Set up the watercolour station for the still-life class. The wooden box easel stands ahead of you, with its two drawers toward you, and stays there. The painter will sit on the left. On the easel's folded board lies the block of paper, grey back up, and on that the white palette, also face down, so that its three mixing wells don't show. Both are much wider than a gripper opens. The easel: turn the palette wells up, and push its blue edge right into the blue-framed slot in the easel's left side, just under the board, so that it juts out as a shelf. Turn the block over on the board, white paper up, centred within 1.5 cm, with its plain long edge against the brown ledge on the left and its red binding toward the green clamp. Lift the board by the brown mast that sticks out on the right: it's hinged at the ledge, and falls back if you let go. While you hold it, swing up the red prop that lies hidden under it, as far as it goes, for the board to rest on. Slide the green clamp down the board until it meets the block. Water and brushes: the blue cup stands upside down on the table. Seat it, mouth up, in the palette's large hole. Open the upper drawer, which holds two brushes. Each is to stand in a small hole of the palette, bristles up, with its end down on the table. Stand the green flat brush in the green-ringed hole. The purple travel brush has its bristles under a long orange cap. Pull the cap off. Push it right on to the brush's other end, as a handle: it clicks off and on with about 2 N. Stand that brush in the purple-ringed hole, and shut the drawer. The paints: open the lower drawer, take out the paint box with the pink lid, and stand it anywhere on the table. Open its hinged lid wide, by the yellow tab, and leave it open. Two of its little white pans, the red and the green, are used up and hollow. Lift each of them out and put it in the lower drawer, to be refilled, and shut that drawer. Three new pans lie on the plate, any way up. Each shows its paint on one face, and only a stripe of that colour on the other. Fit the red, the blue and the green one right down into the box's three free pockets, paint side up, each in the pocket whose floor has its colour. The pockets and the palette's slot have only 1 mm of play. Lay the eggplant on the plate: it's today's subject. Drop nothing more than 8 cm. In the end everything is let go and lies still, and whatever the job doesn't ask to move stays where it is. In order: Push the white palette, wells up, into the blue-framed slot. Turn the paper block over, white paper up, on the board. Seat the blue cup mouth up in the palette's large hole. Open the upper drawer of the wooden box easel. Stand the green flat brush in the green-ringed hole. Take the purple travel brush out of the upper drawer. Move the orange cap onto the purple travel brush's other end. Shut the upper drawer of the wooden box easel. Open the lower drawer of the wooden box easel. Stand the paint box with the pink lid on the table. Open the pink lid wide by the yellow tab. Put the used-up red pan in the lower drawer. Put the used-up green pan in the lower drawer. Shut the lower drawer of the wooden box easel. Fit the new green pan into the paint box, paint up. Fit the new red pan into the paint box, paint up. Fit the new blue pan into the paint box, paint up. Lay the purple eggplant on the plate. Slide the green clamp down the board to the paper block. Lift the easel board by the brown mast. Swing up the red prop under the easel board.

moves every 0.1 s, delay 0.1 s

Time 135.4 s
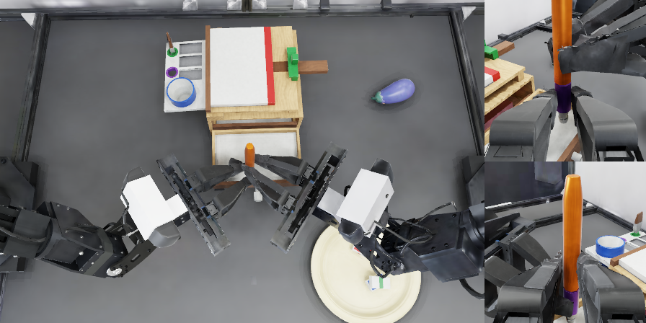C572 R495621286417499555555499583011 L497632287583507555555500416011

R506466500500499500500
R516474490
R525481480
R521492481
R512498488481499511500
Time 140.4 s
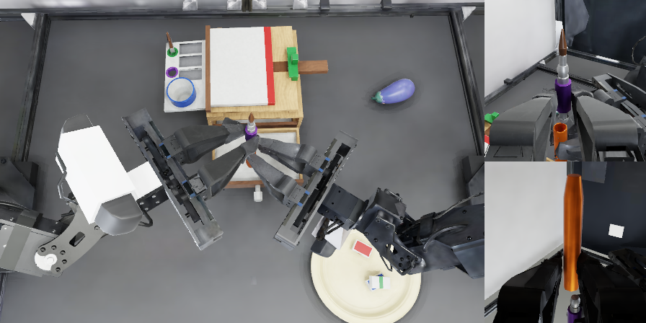C572 R496610287416500554446500416011 L498594285584507554554500416011

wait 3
L499503502
L500505502499499501490
L500508502
L500507502499500502490
L500502503
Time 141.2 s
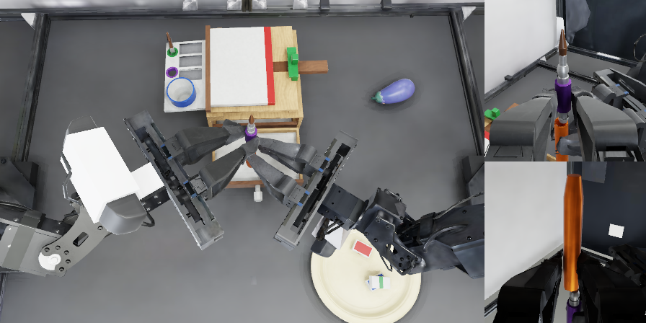C572 R496610287416500554446500416011 L498596286584508554554500416011

L500498502498500500490
L500497502
L500496501
L500496501
L500495500
L500495500
L500496501
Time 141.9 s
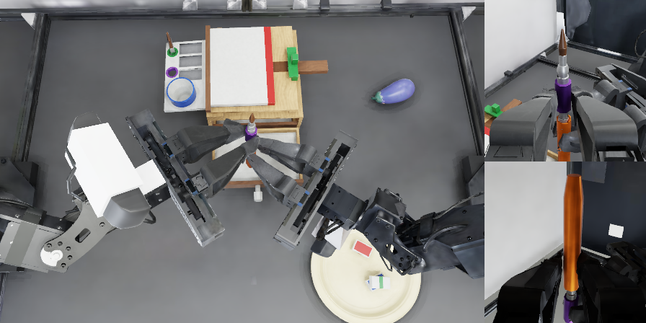C572 R495610287416500554446500416011 L498597286584510554554499416011

L500496500
L500496500
L500498500
L501498500
hold
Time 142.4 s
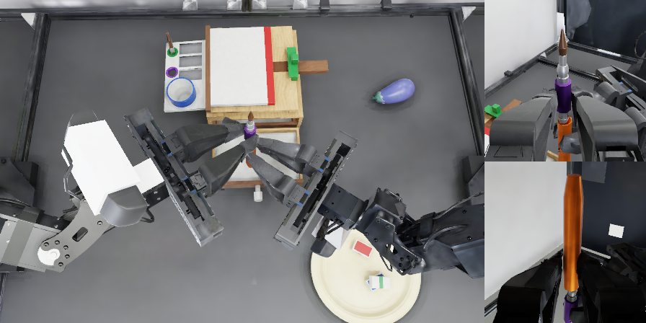C572 R496610287416500554446500416011 L497596287584509554554499416011

hold
hold
hold
L501503500
L502507499501500501490
L502509499501500502490
